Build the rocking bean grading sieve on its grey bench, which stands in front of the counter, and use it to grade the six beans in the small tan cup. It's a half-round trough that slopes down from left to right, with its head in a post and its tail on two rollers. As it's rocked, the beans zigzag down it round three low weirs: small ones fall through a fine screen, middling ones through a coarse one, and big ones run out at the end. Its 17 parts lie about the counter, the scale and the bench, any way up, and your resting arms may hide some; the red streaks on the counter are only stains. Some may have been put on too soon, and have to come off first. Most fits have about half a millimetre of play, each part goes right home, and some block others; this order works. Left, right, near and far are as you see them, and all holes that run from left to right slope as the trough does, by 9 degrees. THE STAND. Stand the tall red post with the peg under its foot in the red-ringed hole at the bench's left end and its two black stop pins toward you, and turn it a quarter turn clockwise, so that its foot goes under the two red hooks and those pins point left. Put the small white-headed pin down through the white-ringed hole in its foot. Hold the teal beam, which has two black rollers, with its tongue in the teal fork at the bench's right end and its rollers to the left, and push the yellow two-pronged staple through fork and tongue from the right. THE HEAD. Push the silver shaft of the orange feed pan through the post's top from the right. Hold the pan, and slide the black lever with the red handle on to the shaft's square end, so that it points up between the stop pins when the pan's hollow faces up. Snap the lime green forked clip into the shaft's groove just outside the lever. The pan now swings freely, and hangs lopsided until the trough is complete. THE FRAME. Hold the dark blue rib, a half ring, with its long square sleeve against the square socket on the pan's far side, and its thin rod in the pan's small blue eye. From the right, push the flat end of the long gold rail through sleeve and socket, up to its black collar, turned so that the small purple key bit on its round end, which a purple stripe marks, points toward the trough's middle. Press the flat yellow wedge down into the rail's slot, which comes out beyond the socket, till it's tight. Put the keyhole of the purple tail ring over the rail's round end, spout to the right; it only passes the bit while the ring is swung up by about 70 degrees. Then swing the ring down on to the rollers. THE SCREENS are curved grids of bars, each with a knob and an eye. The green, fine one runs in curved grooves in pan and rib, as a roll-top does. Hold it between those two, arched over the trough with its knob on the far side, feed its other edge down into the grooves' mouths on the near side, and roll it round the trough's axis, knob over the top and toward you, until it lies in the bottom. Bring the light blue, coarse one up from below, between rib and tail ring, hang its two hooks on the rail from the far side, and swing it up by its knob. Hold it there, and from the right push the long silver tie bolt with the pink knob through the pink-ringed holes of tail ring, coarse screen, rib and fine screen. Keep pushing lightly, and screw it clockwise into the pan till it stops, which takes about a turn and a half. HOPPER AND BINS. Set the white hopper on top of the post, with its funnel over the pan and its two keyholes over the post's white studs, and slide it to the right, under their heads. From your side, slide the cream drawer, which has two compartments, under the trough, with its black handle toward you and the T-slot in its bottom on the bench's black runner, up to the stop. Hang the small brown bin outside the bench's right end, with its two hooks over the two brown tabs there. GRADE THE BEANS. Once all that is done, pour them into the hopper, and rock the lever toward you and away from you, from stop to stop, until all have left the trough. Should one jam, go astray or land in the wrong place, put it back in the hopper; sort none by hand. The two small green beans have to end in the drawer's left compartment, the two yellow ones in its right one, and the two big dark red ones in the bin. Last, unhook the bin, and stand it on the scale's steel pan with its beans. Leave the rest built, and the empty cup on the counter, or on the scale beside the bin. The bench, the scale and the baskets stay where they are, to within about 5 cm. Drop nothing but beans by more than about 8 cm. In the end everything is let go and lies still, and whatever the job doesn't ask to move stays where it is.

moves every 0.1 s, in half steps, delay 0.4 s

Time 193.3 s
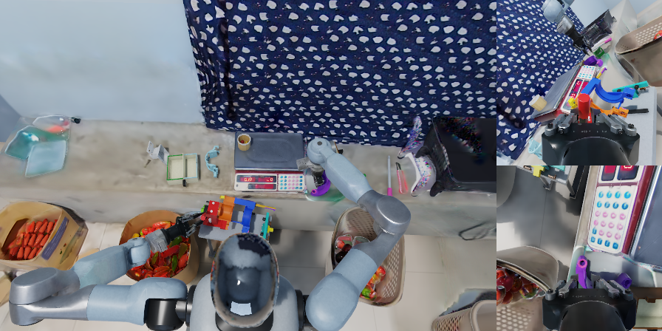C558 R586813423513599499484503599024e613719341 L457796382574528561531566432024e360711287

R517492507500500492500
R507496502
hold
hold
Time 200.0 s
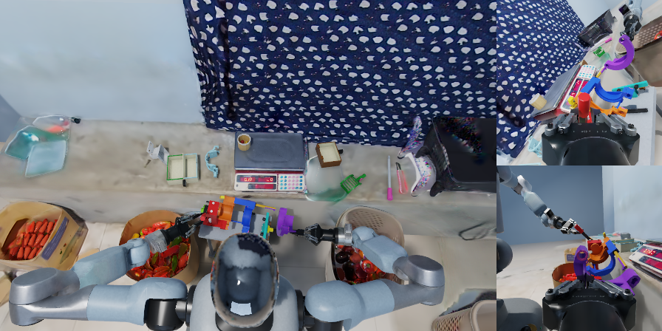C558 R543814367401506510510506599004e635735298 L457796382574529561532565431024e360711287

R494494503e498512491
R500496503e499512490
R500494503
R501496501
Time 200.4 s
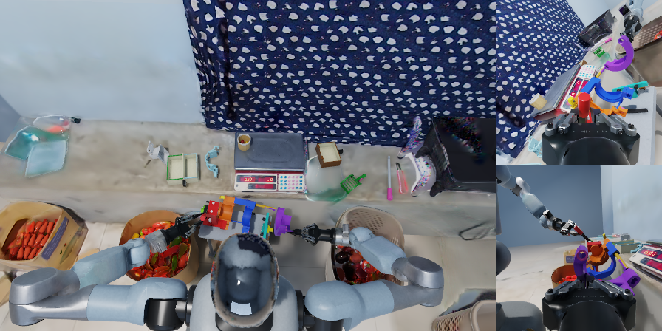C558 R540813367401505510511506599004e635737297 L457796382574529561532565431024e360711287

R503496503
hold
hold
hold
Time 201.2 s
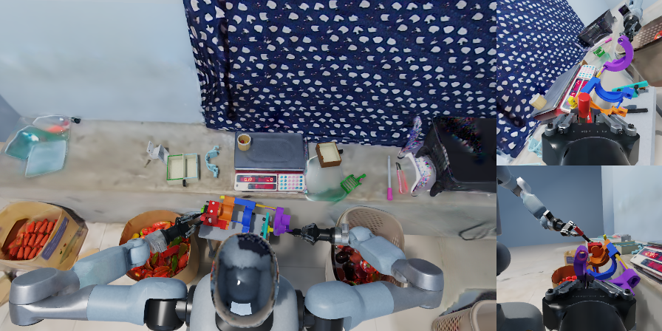C558 R540813367401505510510506599004e635738296 L457796382574529561532565431024e360711287

R494498500
R487498501499498501496
R486496499
R483496502
R484494503e499512490
R483494502e499514487
R482496500
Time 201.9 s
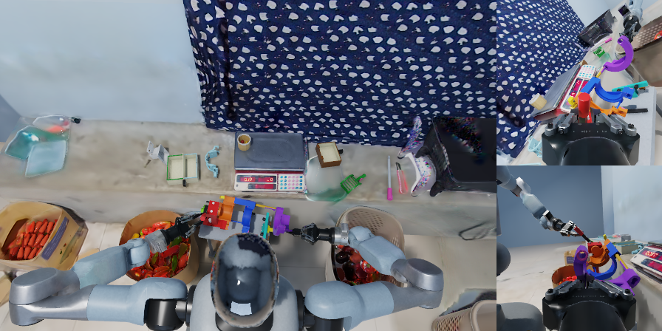C558 R539813367401504510510506599004e635738296 L457796382574529561532565431024e360711287

R482496500
R483496499
R483496499
R482496500
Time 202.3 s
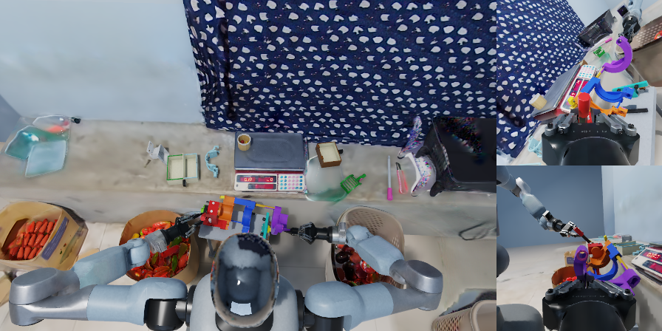C558 R537812368401504510510506599004e635740295 L457796382574528561532565431024e360711287

R483496502e496516490
R483496502e498518489
R482496500
R483496499
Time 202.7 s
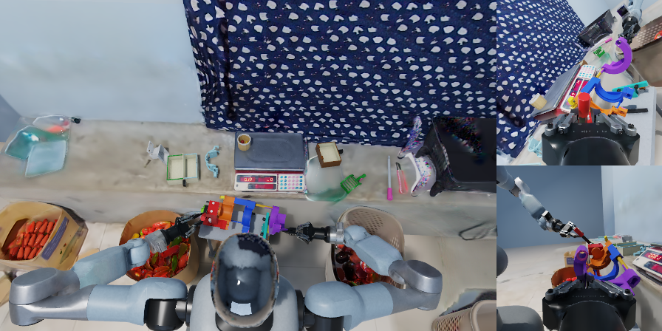C558 R534812368401504510510506599004e635741295 L457796382574528561532565431024e360711287

R483496499
R482496500
R482496500
R489496499e497510494
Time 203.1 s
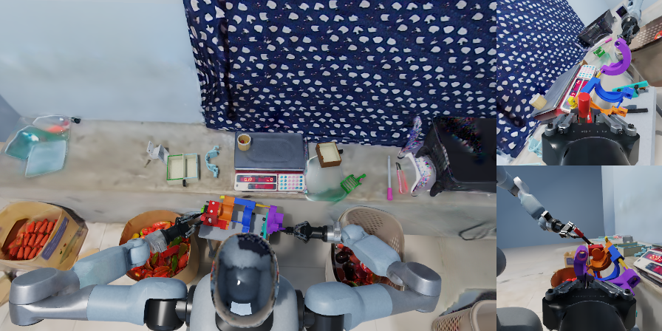C558 R532811369401504510510506599004e634743294 L457796382574528562532565431024e360711287

R494498500e499510493
R496498498
R496500498
R496500498
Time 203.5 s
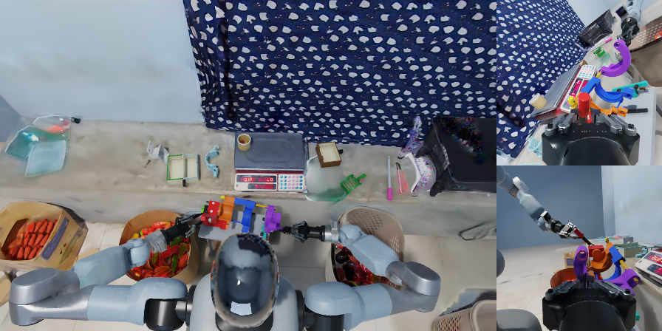C558 R529811369401504510510506599004e634743294 L457796382574528562532565431024e360711287

hold
hold
hold
R499508501503500500496 L503496506490498501500
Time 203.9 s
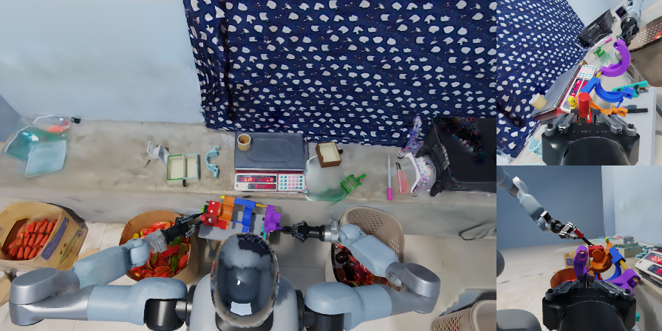C558 R529811369401504510510506599004e634744293 L457796382574528562532565431024e360711286

R498516504508502500496 L504492510480496502500
R500524506510504499496 L508482515480498505500
R501524504509502498496 L509482516481498503500
R500524503509502498496 L508482517481498503500
R498524504509504498496e492530485 L508484517480498502500
R498526504509504498496e491534481 L509482519481496503500
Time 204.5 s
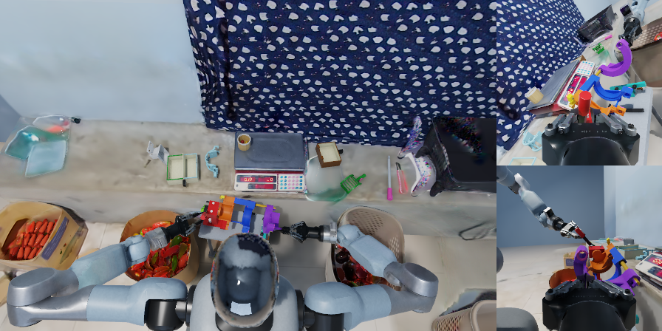C558 R528812369401503510510502599004e633746294 L456797383572536560533558426024e360709286

R500524506508504500496 L509486519481496503500
R500524503508504500496 L510486518480498502500
R500526503509504498496 L507486520480498502500
R501526501509504498496 L506486522481496503500
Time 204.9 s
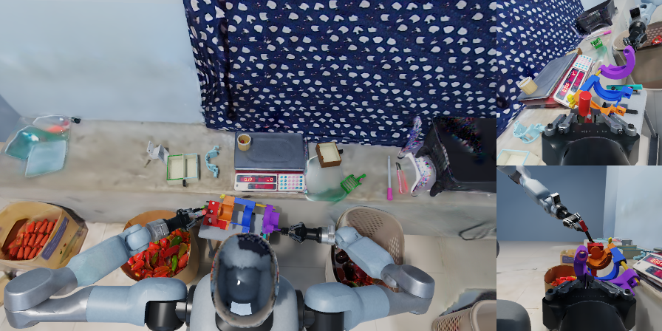C558 R527816370401504512511494599004e632750293 L457795386569547555533546418024e360708285

R501526501509502498496e487534479 L506488524481496503500
R501526501509502498496e484538474 L507490523481496503500
R501526501509504498496 L506490524481496503500
R500526500509504498496 L504490523480496502500
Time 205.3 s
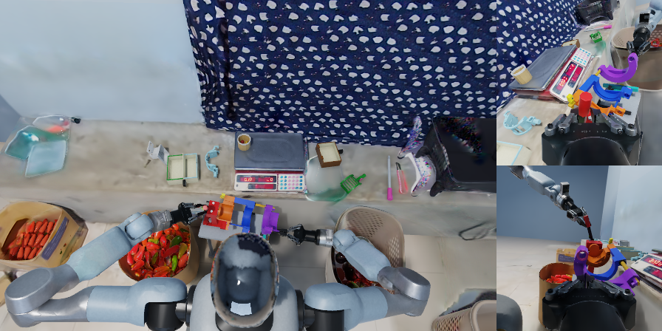C558 R526821371401504514514487598004e630754292 L458794389566557548535533412024e360712286

R500528500509504498496 L504490526480496502500
R500526500507504499496 L503492524483496502500
R501522499506504500496 L504492523487496501500
R503518500504502499496 L503496519489498502500
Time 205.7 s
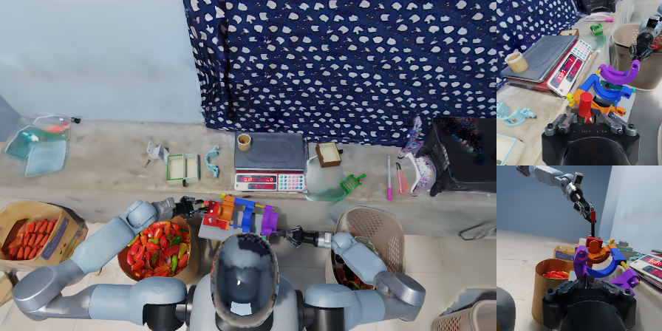C558 R526825371401504516515480597004e627760288 L459793392563566540536520409024e360720290

R503518500504502499496 L502496517489498502500
R503518500506502497496e472536469 L502496517487496501500
R501518499504504499496 L502496517487496501500
R501512499 L502496514493498501500
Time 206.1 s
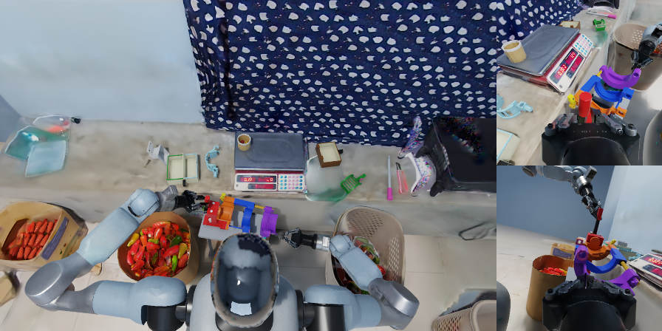C558 R525829371402504518516474595004e623768283 L459793395561572532538509408024e361729296

R504508499e485516484 L501498507
R504502502e488512487
R504502502
R504502502
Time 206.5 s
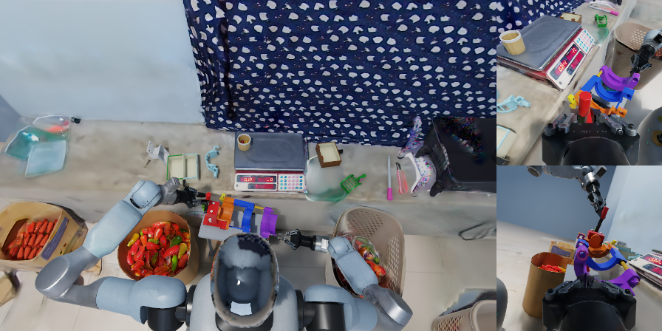C558 R525832371402504519517470594004e618774278 L460793397560576527540501408024e363734301

hold
hold
hold
hold
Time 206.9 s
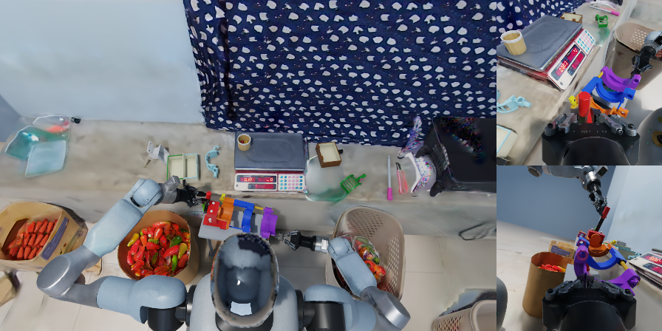C558 R525832371402504519517470594004e617776277 L460793398559576527540501408024e363735302

hold
hold
hold
R500500500501500499514
R500500500501500499510
R499500499500500500507
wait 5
